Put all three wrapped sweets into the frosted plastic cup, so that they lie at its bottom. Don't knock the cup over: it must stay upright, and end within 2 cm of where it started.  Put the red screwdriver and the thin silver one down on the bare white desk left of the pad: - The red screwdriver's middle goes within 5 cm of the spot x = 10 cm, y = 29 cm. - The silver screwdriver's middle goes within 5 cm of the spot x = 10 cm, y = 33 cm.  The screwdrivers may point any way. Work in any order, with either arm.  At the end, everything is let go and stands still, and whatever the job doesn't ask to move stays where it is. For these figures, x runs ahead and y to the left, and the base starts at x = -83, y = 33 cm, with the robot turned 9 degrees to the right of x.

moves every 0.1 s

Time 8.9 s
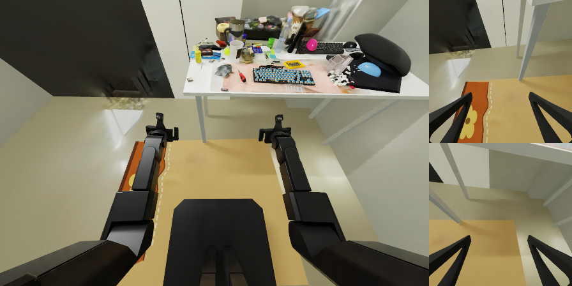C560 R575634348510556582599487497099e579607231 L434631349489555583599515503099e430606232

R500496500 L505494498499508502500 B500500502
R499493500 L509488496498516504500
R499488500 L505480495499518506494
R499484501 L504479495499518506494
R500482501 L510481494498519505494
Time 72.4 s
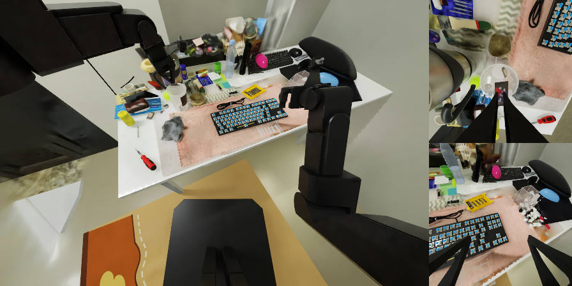C560 R580578343511556582599487496099e590602244 L461579363515598509553500415009e412512297

L505529506
L506526505
L504516505
L505515504
L506515505
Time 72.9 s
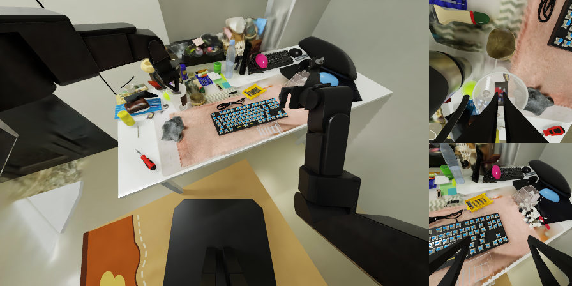C560 R580578343511556582599487496099e590602244 L462589365515599509553500415009e415517299

L506518504
L506513502
L505509503
L504507504
L505509503
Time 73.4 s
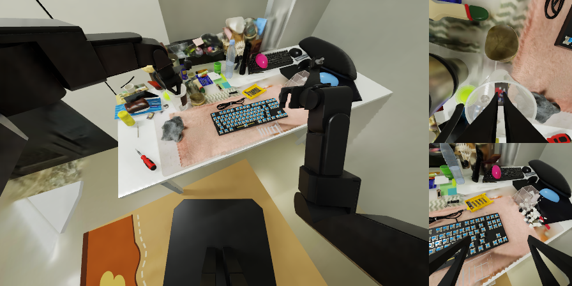C560 R580578343511556582599487496099e590602244 L463595365514599509553500415009e417520300

L505510503
L506509503
L505509503
L505507503
L505504503
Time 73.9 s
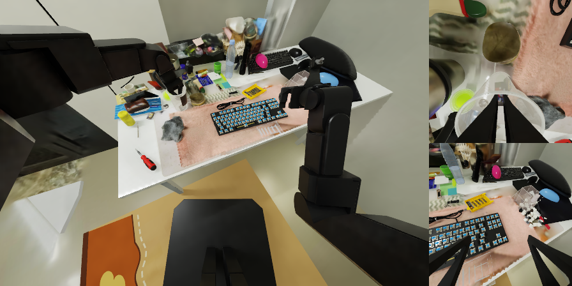C560 R580578343511556582599487496099e590602244 L463598365514599509553500415009e418522300

L504501503
L504501503
L504501503
L504501503
L504501502
L504500502
L504500501
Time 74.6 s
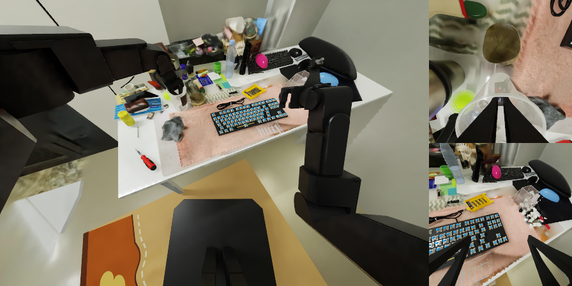C560 R580578343511556582599487496099e590602244 L464598365514599509553500415009e419522301

L503500501
L503500501
L503500501
L503500501
L503500501
L503500501
L502500501
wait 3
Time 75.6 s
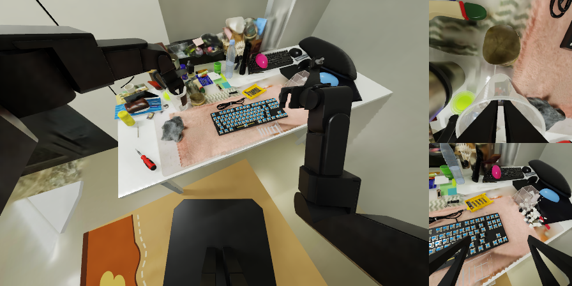C560 R580578343511556582599487496099e590602244 L464598366514599509553500415009e419522301

hold
hold
L500500500500500500514
L500500500500500500510
L500500500500500500507
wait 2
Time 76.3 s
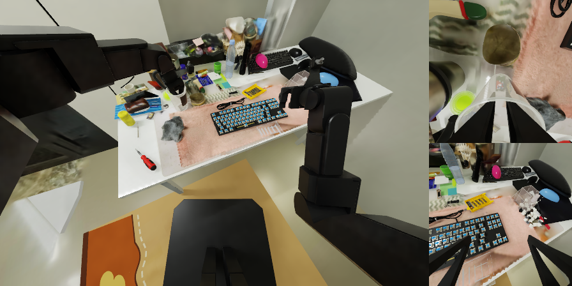C560 R580578343511556582599487496099e590602244 L464599366514599509553500415018e419522301

hold
L500491499500500500493
L498482498500500500493
L499464500
L501447501
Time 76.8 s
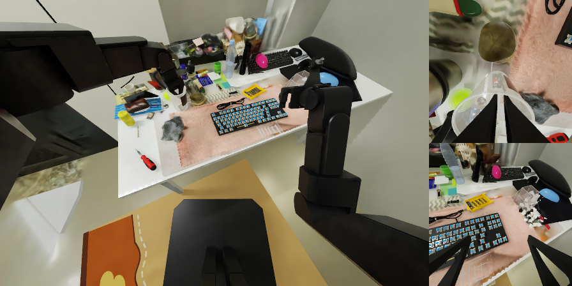C560 R580578343511556582599487496099e590602244 L464594364512599505553498415011e418520300

L494442502505494498500
L491447498507489497500
L484465484506487496500
L479476478507485495500
L476486473507485495500
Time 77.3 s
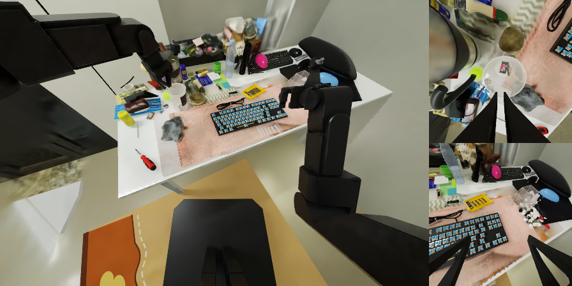C560 R580578343511556582599487496099e590602244 L455580361511598518573504432011e405513291

L476491472507485496500
L479495472507486497506
L480498471506486497506
L478502469505486497507
L476501470506485497500
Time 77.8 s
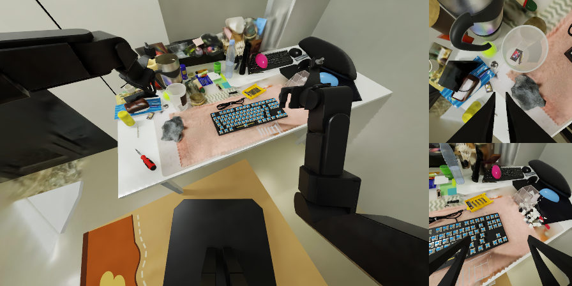C560 R580578343511556582599487496099e590602244 L441580350507594532591507460018e390515278

L476500471506485497505e474511467
L476500471506485497500e477512467
L478501471506484496500
L476499472506484497500
L478503473506485497505
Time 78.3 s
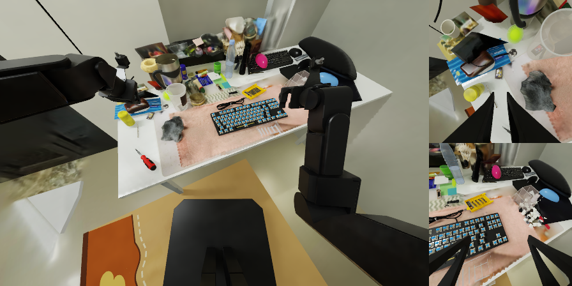C560 R580578343511556582599487496099e590602244 L427583339497590544599507491022e381519265

L479509473506484497505
L481516474505484496500
L484520477505484496500
L488523482504484497500
L495522487503487497500
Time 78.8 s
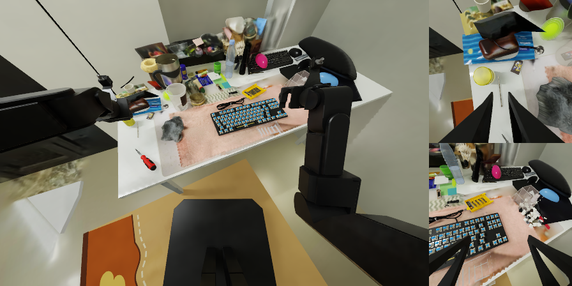C560 R580578343511556582599487496099e590602244 L417592331486586550598504521026e377526258

L500516492503491497500
L505513496502496497500
L506511498501498497500e501515498
L503509499e501513498
L501507501
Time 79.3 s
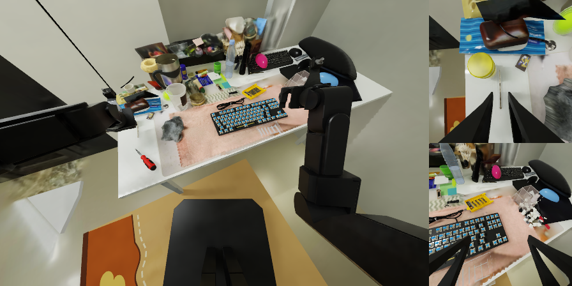C560 R580578343511556582599487496099e590602244 L417602328484585550596500530026e378534257

L499504503
L499503503502498500500
L500504503
L501505501
L499502501
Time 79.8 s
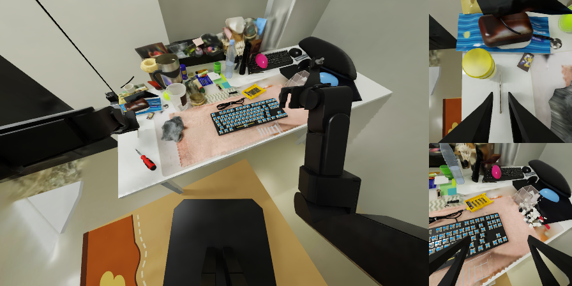C560 R580578343511556582599487496099e590602244 L417605328483584551595500531026e378536257

L499499502
L500497502
L500497502
L501497502
L500497502
L501497502
L500497502
L501497502
L500497502
L500497502
L500497502
L500497501
L500497502
L501498501
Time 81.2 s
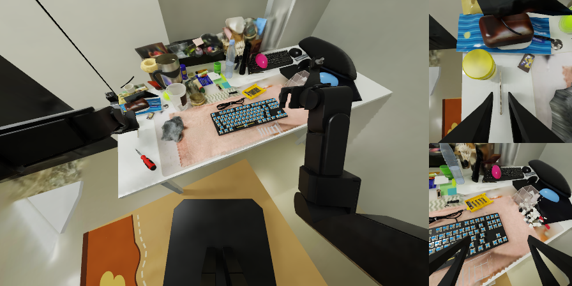C560 R580578343511556582599487496099e590602244 L417605329483584552595500531026e378536257

hold
L501498500
hold
L501498500
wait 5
L501507498
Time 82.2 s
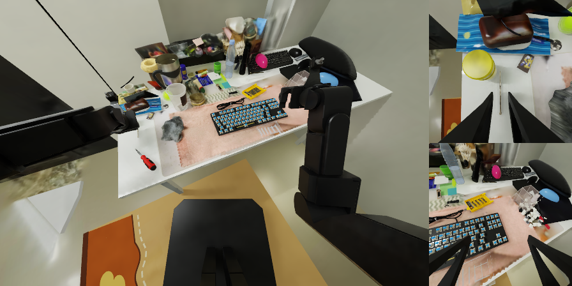C560 R580578343511556582599487496099e590602244 L417605329483584552595500531026e378537257

L501514496
L502518495
L500516499
L498511501
L498509501
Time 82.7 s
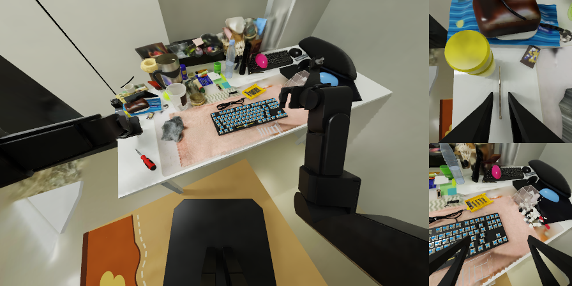C560 R580578343511556582599487496099e590602244 L417611327484584552595500531026e379540257

L499505501500499500474
L500502501500499500474
L500503500499500500487
L501502500
L500502500
hold
L500484500
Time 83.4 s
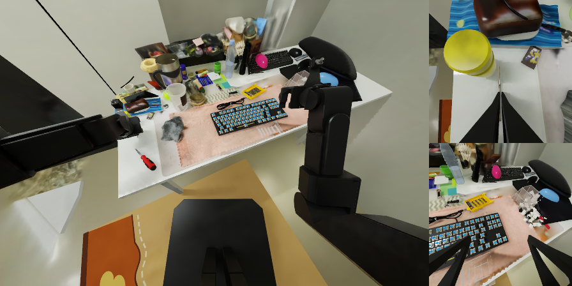C560 R580578343511556582599487496099e590602244 L417611327483584551595500532003e379539257

L500465500
L501446500
L499435499504501501498
L498436491504504501498
L502440484503507501498
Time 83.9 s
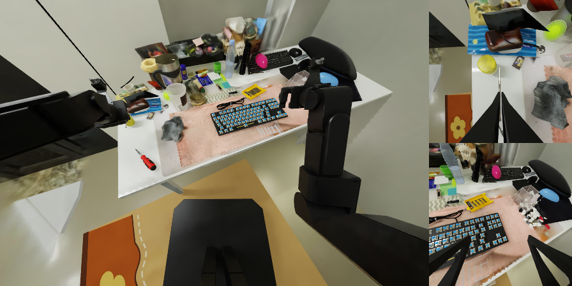C560 R580578343511556582599487496099e590602244 L418589324485586549595499530003e376529254

L500460473503507502498e488479471
L502480467503506501498e489489469
L505496461500506500498
L505504464500506500498
L504511466501505500498
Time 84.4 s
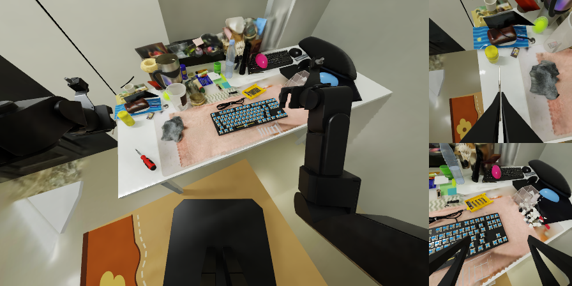C560 R580578343511556582599487496099e590602244 L419583310489583554598499521003e371522242

L503520463499504500498
L503519464499505500498
L502518465499505500498
L501519465499504501498
L502524467498504501498
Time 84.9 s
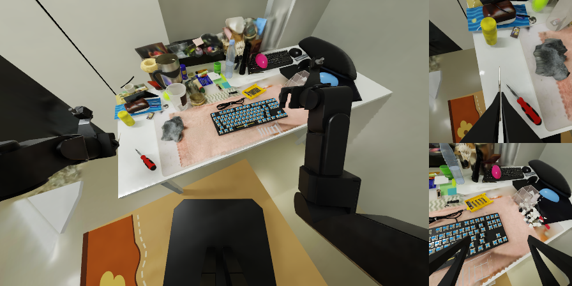C560 R580578343511556582599487496099e590602244 L420593297493582556599499514003e370521235

L504528468497505500498
L501526473497504500498
L497518478497502501498
L496516488
L496515493499501501498
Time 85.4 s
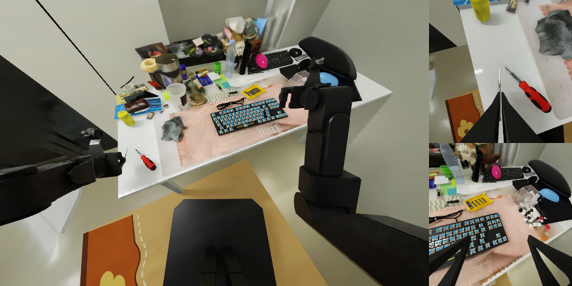C560 R580578343511556582599487496099e590602244 L422603288497584555600498509003e370523234

L495516496
L495514497
L498512498
L499510498500502501498
L498509499
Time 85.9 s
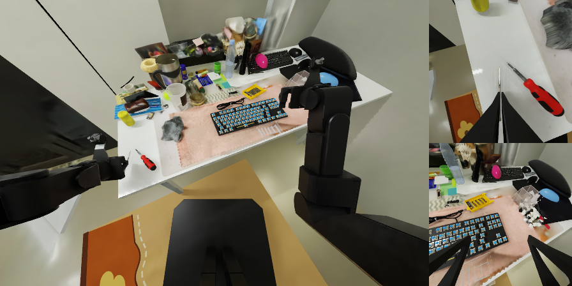C560 R580578343511556582599487496099e590602244 L422608287497584555600498508003e370524235

L497510498
L499510498
L500507498
L499504498
L498502499
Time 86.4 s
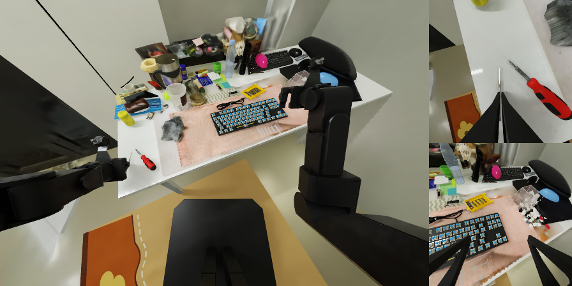C560 R580578343511556582599487496099e590602244 L421610287497584555600498508003e370526236

L498502499
L498502499
L498502499
L498502499
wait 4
L500499500500500500514
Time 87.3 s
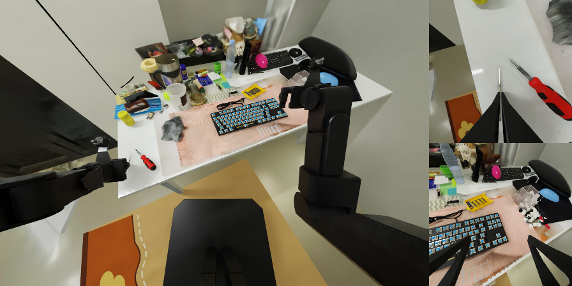C560 R580578343511556582599487496099e590602244 L421611287497584555600499507003e370526236

L500499500500500500514
L500499500500500500511
hold
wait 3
L500480502
L500461503
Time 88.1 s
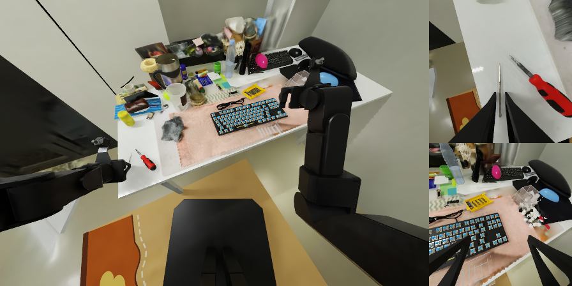C560 R580578343511556582599487496099e590602244 L421611285497585552600499507015e370526236

L502458520503499500500
L504465536505497500500
L509477542505497499500
L510485546506497498510
L503490547505495499510
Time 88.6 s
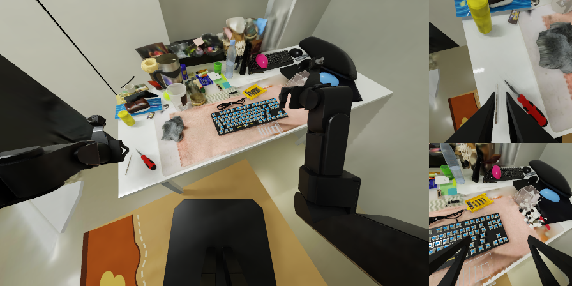C560 R580578343511556582599487496099e590602244 L422600298494585552599500513021e371526239

L501494547504494500506
L501493535504496500500
L502493534504497500506
L500493538503496500506
L502493548504495500500
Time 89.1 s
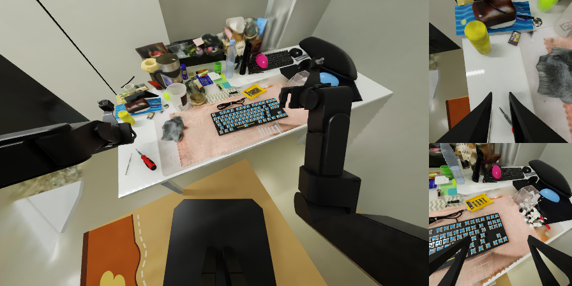C560 R580578343511556582599487496099e590602244 L423599314490584553598500519029e374532249

L503494533503496500500e509513518
L501494532503496500507e509512517
L501496535502495499507
L502498543502495500500
L502492534503496500500
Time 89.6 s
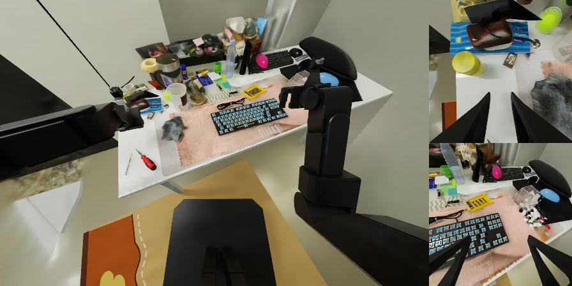C560 R580578343511556582599487495099e590602244 L425599329486583554597499525036e380538260

L499493532503496501506
L500496533502496501506
L503495538502496500500
L503495532502496500500
L499500523502497500500
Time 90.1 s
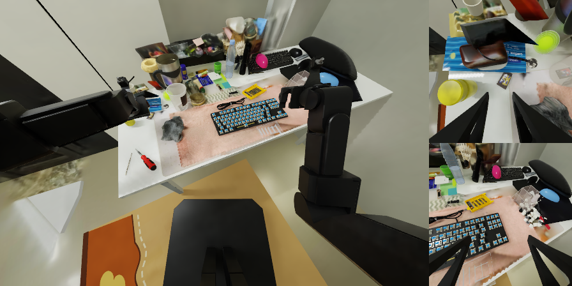C560 R580578343511556582599487496099e590602244 L426599342483582555595500531041e385540268

L499504517
L499505513501498500500
L500504511
L502504509
L501504508500498500500e505509503
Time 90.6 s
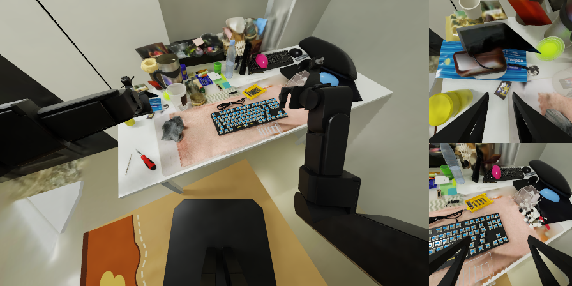C560 R580578343511556582599487496099e590602244 L425602348481581555595500532041e388542271

L501505507e505510503
L504507506
L502504506
L500501504
L501500503
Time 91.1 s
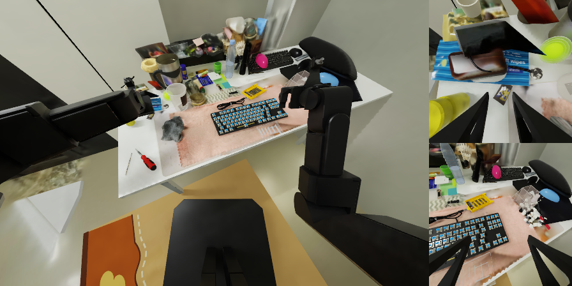C560 R580578343511556582599487496099e590602244 L425604349480581555594501533041e389544272

L502499502
L503499502
L503498502
L503499502
L503498502
L503498502
L503498502
L503498502
L502498502
L502499501
hold
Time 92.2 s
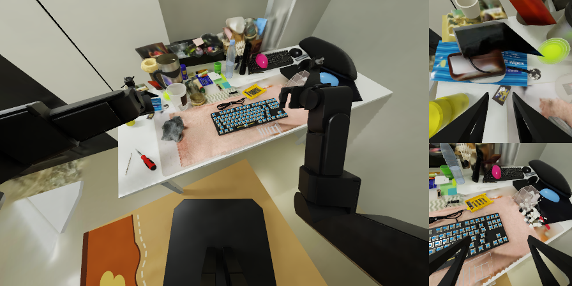C560 R580578343511556582599487496099e590602244 L425604350480581555594500533041e390545272

hold
L501506501
L501511500
L501511499
L500509499
L499506501
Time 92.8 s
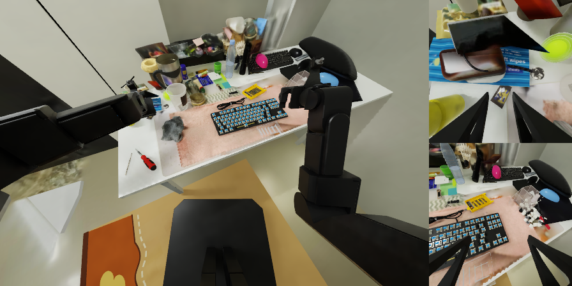C560 R580578343511556582599487496099e590602244 L426607350480581555594500533041e390546272

L500508500
L500508500
L501507500
L500508499
L500507499
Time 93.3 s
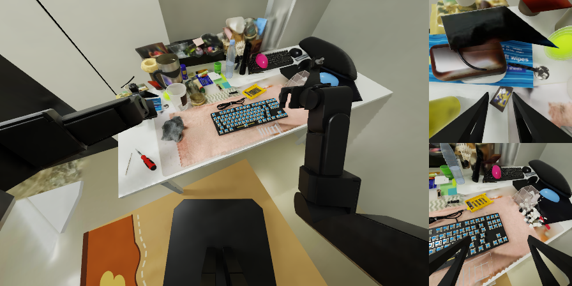C560 R580578343511556582599487496099e590602244 L425611350480581555594500533041e391548272

L500504499
hold
hold
hold
L501500500500500499460
L501500501500500499460
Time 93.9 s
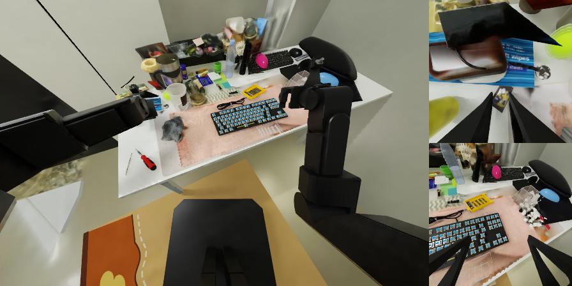C560 R580578343511556582599487496099e590602244 L426611350480581555594500533027e391549272

L500501500500500499473
L500501499500500500480
L500501499500500500481
L500501499500500500481
L500501499500500500481
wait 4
L501497495
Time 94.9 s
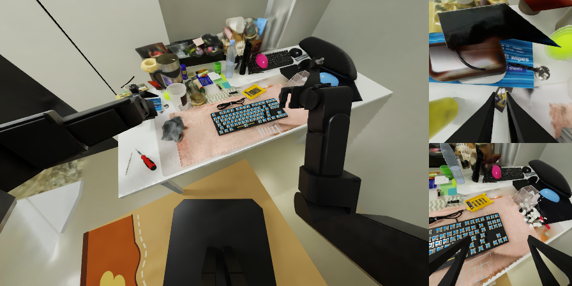C560 R580578343511556582599487496099e590602244 L425611350480581556594499534019e391549272

L503493492
L504473494
L504455497
L500445506502505502490
L501449508501509503490
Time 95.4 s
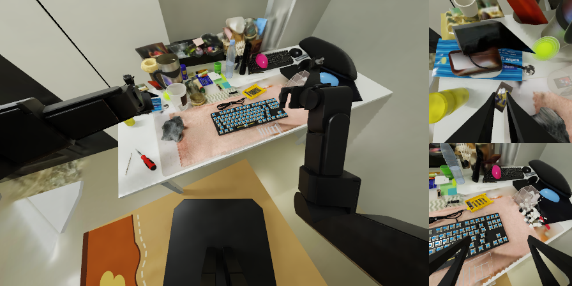C560 R580578343511556582599487496099e590602244 L428599348483583553595500531019e389541273

L503463506497514505490
L504468505495517507490
L503469507496516507490
L503471507496516507490e498475501
L504474509495516507490
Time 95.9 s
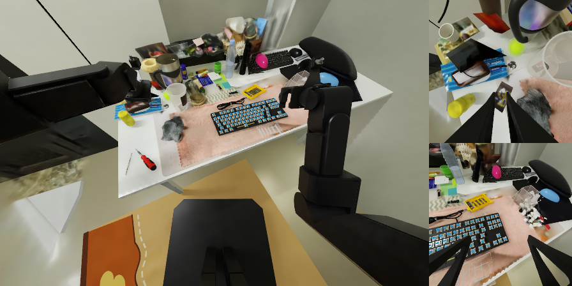C560 R580578343511556582599487496099e590602244 L435587349493588546600509498019e388528276

L505477510494515506490
L506478514496515507490
L510481516496516507490
L516486515495516506490
L516486517495516506490
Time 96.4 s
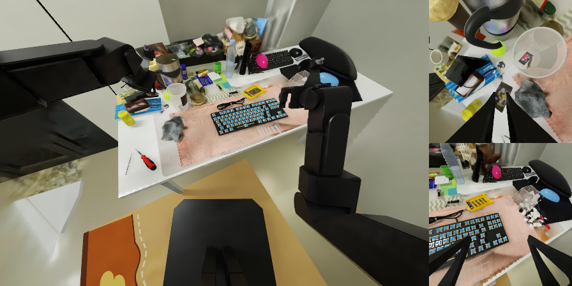C560 R580578343511556582599487496099e590602244 L442582353498593536593516466018e392520280

L515488516495516506490
L515489517495515506490
L516491516494515506490
L516491516494515506490
L515490517495515506490
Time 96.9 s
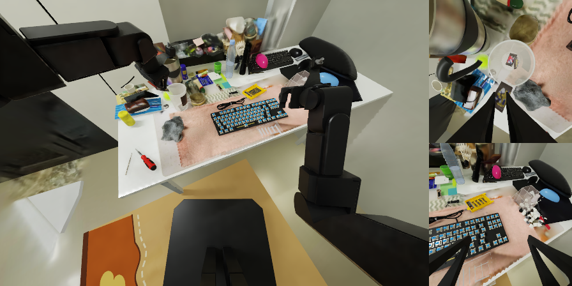C560 R580578343511556582599487496099e590602244 L453580358499597525575517436018e401516289

L515490517494515506490
L515491517494515506490
L516493518495514506490
L511503515496510505490e529485517
L506513513498507504490e526490514
